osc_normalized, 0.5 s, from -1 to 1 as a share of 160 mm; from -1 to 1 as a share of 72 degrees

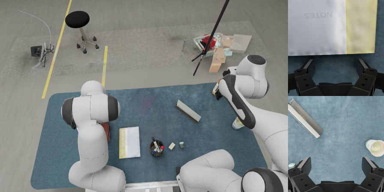R 356 -454 339, 3 -2 -100, -1 -100 2, 81. L 514 324 18, -1 -3 -100, 92 39 -2, 67. Camera -108 28 1192, 52 -2 -85, -7 -100 -2

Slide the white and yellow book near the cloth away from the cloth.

[-0.001, 0.000, -0.002, -0.002, -0.004, -0.002, -0.91, -0.001, 0.001, 0.003, 0.000, 0.004, -0.002, -0.57]
